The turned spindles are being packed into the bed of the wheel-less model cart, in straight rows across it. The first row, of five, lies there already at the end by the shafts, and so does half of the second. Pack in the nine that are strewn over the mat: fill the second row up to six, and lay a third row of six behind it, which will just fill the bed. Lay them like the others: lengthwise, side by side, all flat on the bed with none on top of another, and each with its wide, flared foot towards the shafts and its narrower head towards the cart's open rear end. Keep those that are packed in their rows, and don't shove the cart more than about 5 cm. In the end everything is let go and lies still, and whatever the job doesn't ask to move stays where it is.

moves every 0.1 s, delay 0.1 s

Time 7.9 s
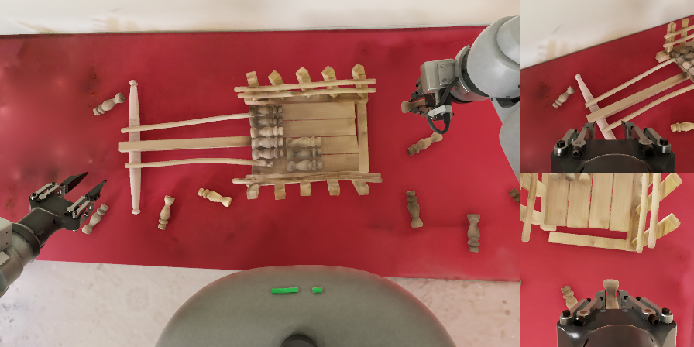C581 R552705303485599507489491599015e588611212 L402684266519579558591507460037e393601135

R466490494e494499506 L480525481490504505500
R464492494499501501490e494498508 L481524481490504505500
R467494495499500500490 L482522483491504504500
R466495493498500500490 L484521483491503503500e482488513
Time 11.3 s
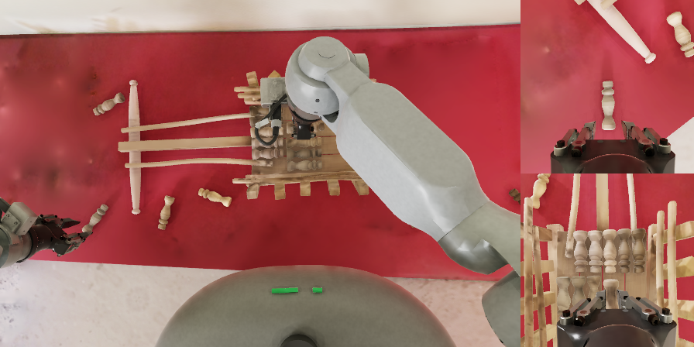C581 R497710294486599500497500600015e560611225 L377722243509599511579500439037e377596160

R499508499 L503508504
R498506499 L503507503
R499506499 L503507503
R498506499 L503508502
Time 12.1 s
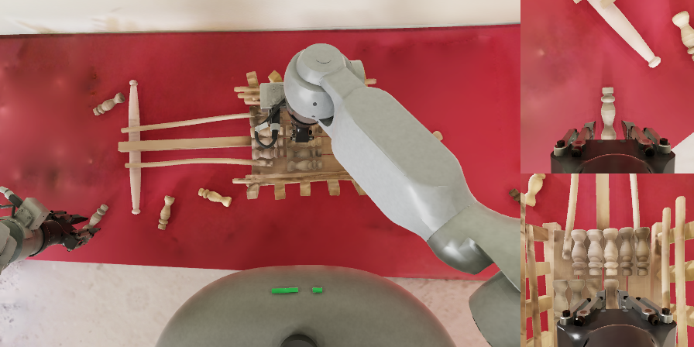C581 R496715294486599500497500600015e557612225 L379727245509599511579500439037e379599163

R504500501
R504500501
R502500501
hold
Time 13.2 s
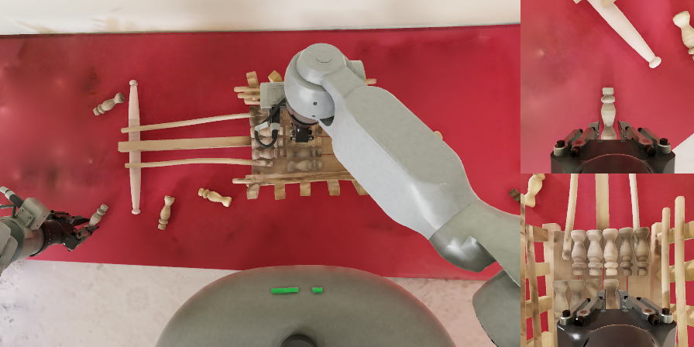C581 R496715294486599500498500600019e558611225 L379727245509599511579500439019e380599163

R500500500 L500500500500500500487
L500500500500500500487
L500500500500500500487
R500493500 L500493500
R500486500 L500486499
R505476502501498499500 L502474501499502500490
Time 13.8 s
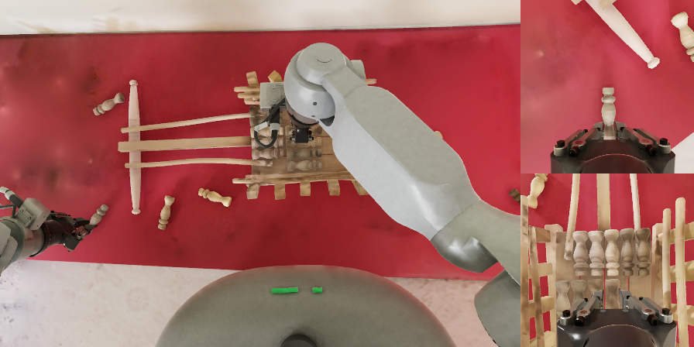C581 R496713293486599499498500600022e559611225 L379726245508599511579500439014e379599163

R510470502501496499500 L507467503499504500490
R522476503502495498500 L517472511501506500490
R532485503502494497500 L527481513500507500490
R538493501502494497500 L532488513499507500490
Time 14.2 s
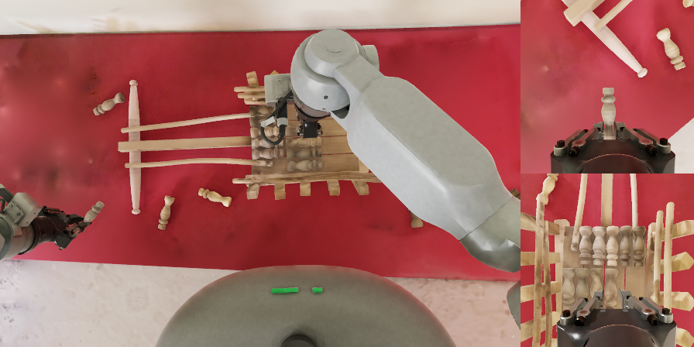C581 R501703293488599500492500600022e567609226 L383716247509599510576500435014e375594162

R539495502502494497500 L531489516500507500490
R538498500501494497500 L532491515500506500490
R537499500501495497500 L534492515500506500490
R534499501501495497500 L534493515500507499490
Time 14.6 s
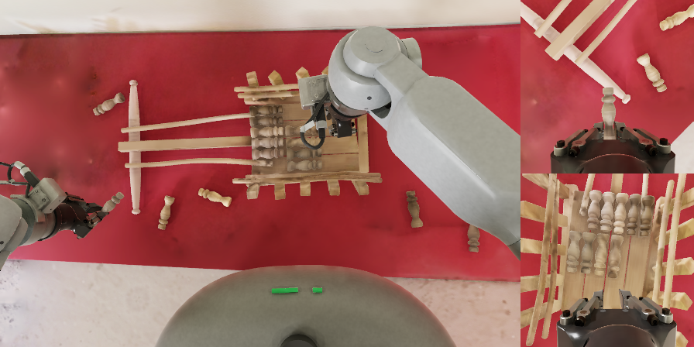C581 R516702293491600500484498599022e577607225 L395712253509599509569501428014e377597166

R533500500501495497500e524490499 L533494515500506500490
R530500500501495498500e523489499 L533493516500505500490e546545498
R530500501501495498500 L536493516500504498490e535532506
R527501501501496498500 L532491519500505499490
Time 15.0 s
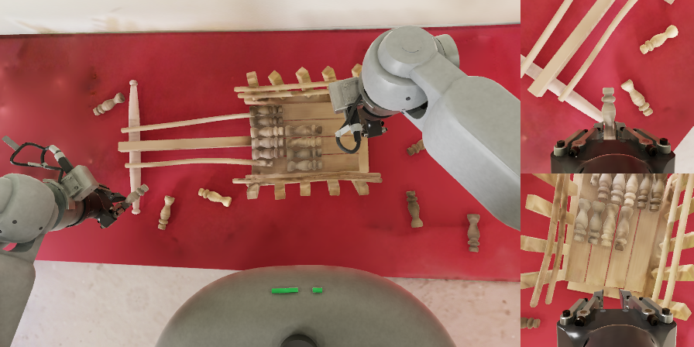C581 R528701293494600501477498597022e586604224 L409710258509599508562500421014e389609167

R524501501501497498500 L532492518500506500490
R522502501501497498500 L534493517500506499490
R521504500501497498500 L533494515500506499490
R519504500501497498500 L531494515500506500490
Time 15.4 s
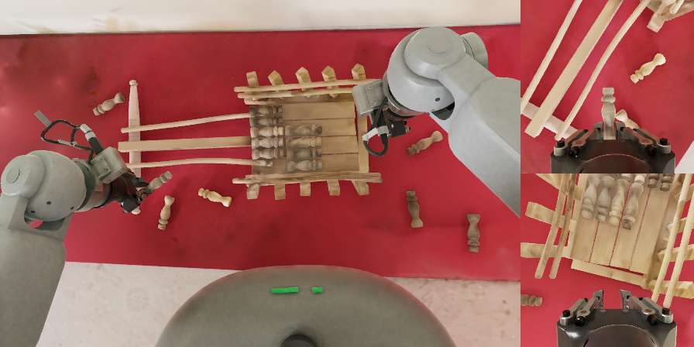C581 R537702293497600502472498596022e591602222 L422707265510599507555500416014e396615173

R518504500500497498500e512491502 L532494514500506499490
R517504500500497499500e511490503 L532494515500506499490
R519505501501497498500 L530495515499506500490
R517506499 L532495514499506500490
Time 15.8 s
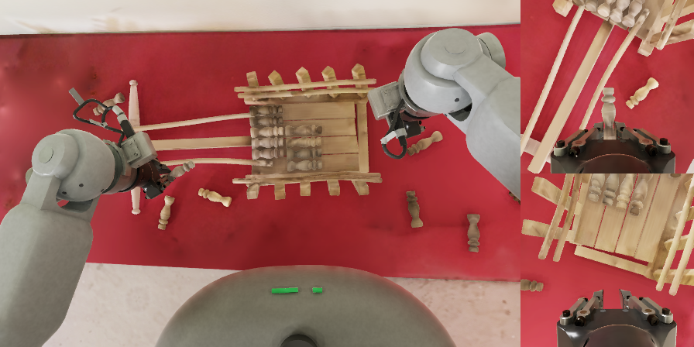C581 R543703293498600502468498595022e595599222 L434705271511599506547500411014e402617180

R514505500500498499500 L531495514500506500490
R514505500500497499500 L531496514500506500490
R514505500 L531496514499506500490
R514505500501498498500 L531497514499506499490
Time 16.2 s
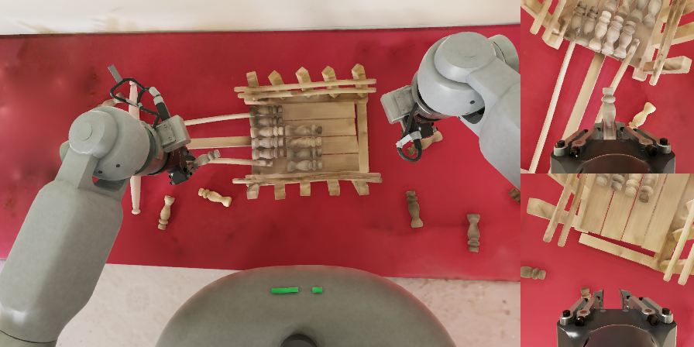C581 R549705293499600502465498594022e597598221 L447703277511599505538501408014e408619189

R513505500 L531498514500506499490e522505519
R512505499500498499500e505494502 L531499514499506500490e524505519
R512506500e505494502 L533499514499506499490
R514505500500498498500 L530499515500506500490
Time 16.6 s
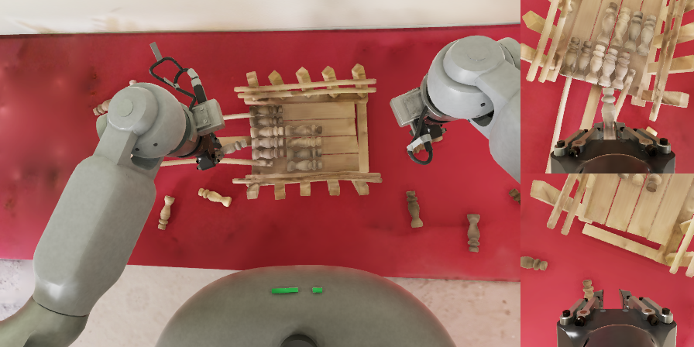C581 R553707293500600503463498593022e599597221 L461702283512599504530500404014e416621197

R512505499500498499500 L529501513500506500490
R511505501500498499500 L531501514499507500490
R513505501500498499500 L529502515499507500490
R512505500501498499500 L530502514500506500490
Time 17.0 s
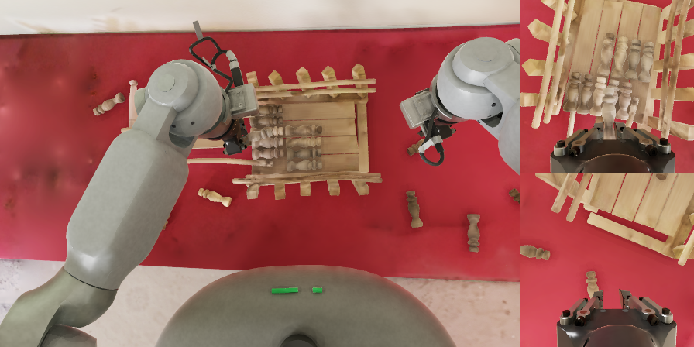C581 R557709292501600502461499592022e600596221 L474702289513599503520500402014e424620206

R512505500501498499500 L529503513500506500490
R511506499 L531504514499506500490
R510505500500498499500 L527504514499505500490e515489525
R508504500 L517504508500504500490e506491518
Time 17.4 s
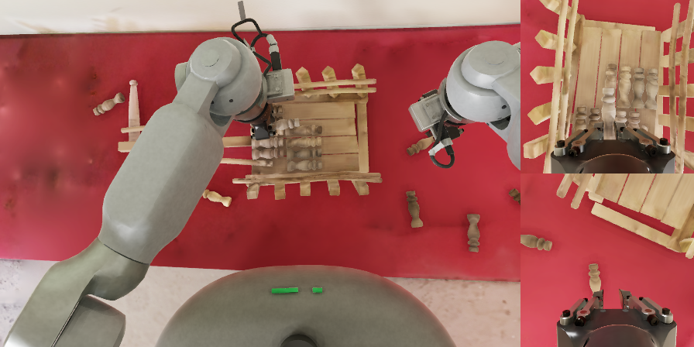C581 R561710293502600503458498591022e601596220 L487702294514599502511500401014e433618214

R511506500500498498500 L509506506500503501490
R515508500500497498500 L511508505499503500490
R516509500500497498500 L513506505
R514507500 L508506503500502500490
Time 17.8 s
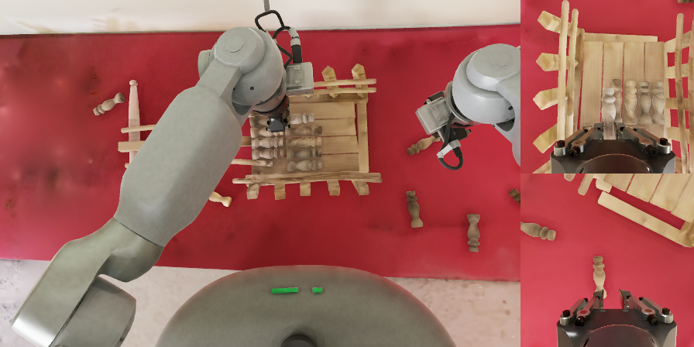C581 R565713292504600503455499589022e601596220 L493704297513599501506500400014e437615220

R511506499 L507505502e499493510
R509505499500498499500 L506503502499501500490e497492511
R509505500 L500503504500501501490
R508505500 L503504503
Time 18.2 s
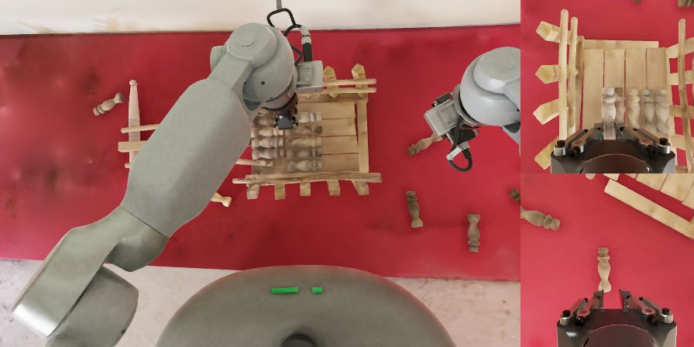C581 R569715292505600503453500588022e602596219 L496706299514599501504500400014e439613223

R508504500500499499500 L507504501499502500490
R507504499 L506502501
R504503500 L502501501e497496505
R503501500 Le494497503
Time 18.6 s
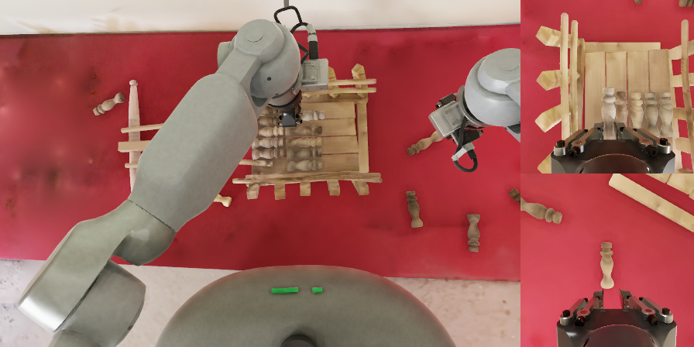C581 R572716292506600503452500588022e602596219 L498707299514599500502500400014e441612225

L495501501
L496501499
L498501499
hold
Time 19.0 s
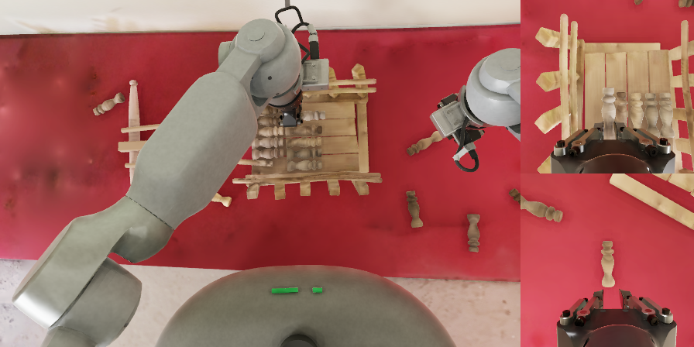C581 R572716292506600503453500588022e602596219 L498707300513599500501500400014e440611226

hold
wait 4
R497509497501499500515 L498507500
R494516496501499500515 L497512501
R493517493499500500510 L498513499
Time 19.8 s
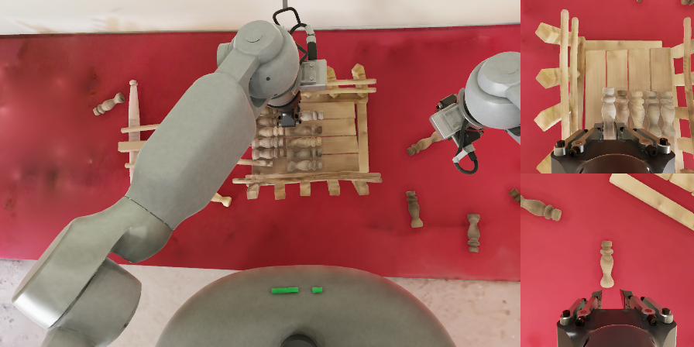C581 R572718292506600504451499587030e601596219 L497709300513599500502500400014e440611226

R493513496 L500510499
R495511498 L500508499
R496509497 L501506499e497498503
R496507498 L502505500e497497504
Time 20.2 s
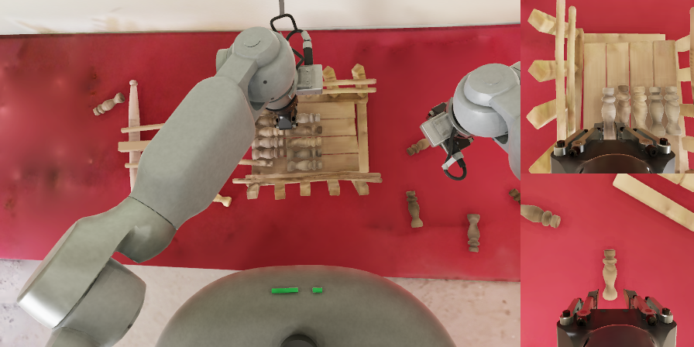C581 R570723290506600503452500587036e599599219 L496713299514599500502500400014e441611226

R496507498 L497505502
R497508498 L497505501
R497508498 L500505500
R497505498 L502503500
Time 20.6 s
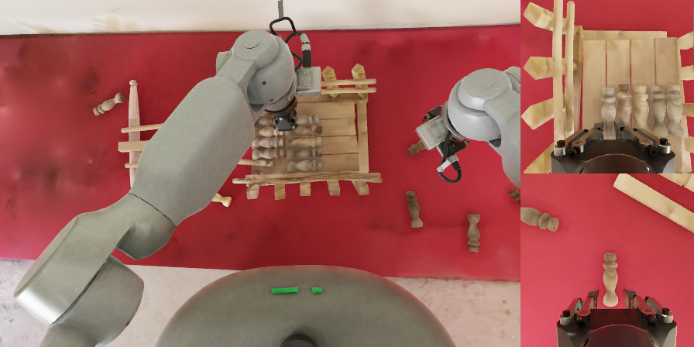C581 R569726290506600504452500588036e597600219 L495715300513599500502500400014e441610227

R497502499 L503500501
L503499501
L503499501
L503499501
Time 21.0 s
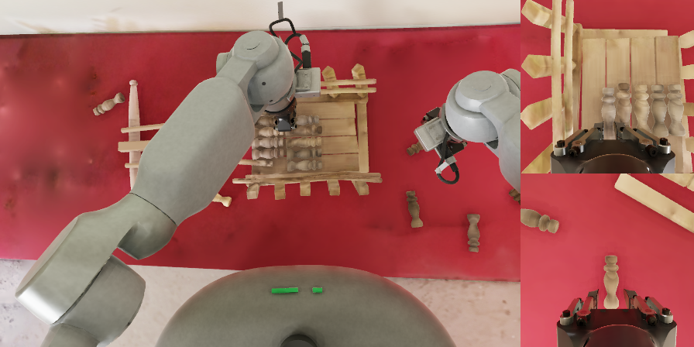C581 R569727289506600503452500587036e597600219 L495716299513599500502499400014e442610227

L503499501
L502499501
hold
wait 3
R500500500500500500464 L500499500500499499514
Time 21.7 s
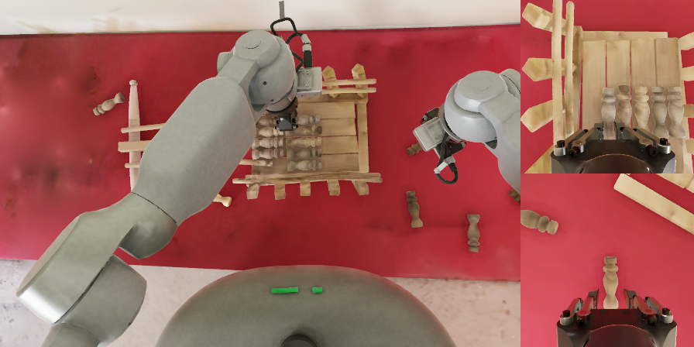C581 R568727289506600503452500587036e596600219 L496716300513599500502500400014e442610227

R500500500500500500464 L500500500500499500510
R500500500500500500475 L499500499500500500507
R500500500500500500486 L498501499
R500500500500500500486
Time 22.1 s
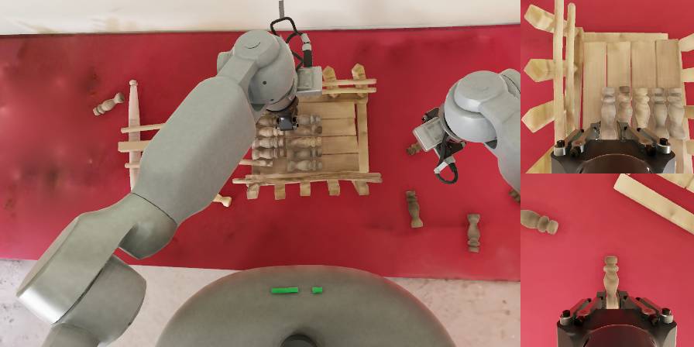C581 R568727289506600503452500587014e597600219 L496715300514599500502500400022e442610227

R500500500500500500486
R500493500 L499493499
R500486500 L500486500
R500480501501496500490 L500479501502504501500
R500478501501492500490 L499475502503508501500
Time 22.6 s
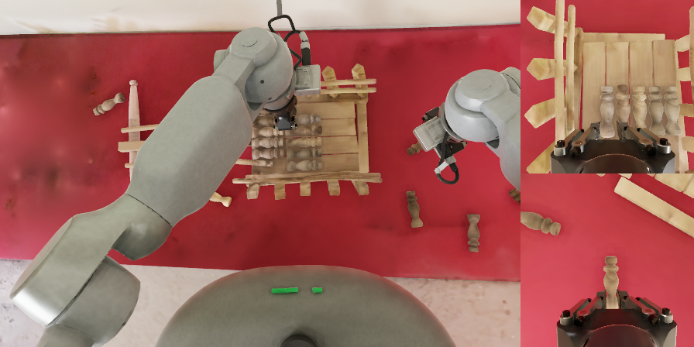C581 R568724289506600504451500587014e598599219 L495712299514599500501500400022e439610227

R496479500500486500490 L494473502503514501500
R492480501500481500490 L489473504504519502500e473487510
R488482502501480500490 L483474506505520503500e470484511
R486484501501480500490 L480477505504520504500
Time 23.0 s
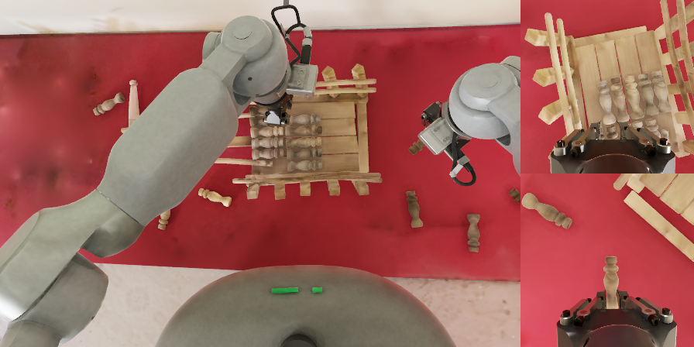C581 R565715290505600506433499574014e603595219 L491702300511599502480504402022e430607229

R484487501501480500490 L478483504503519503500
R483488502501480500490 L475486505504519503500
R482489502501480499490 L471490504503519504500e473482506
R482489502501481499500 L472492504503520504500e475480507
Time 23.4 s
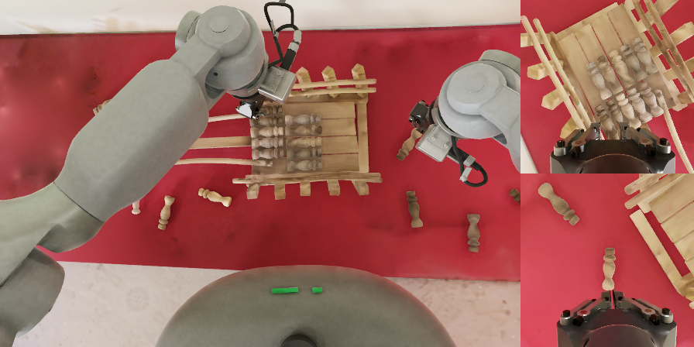C581 R559710291503600508415499552001e604592221 L481696302508600504454507412022e420602231

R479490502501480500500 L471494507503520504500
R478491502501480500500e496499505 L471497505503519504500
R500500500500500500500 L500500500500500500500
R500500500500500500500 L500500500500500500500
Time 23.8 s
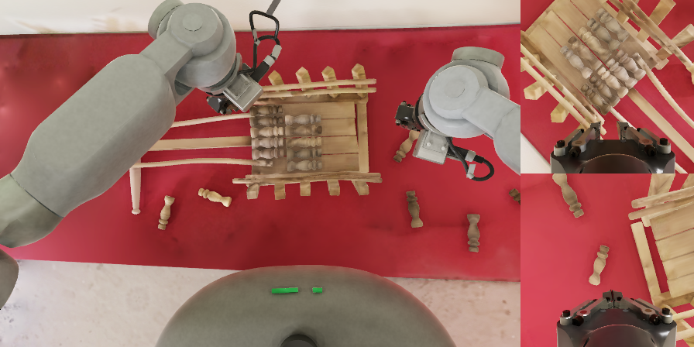C581 R552707293502599511405499531000e603590224 L471694304504600506434507425022e412596233

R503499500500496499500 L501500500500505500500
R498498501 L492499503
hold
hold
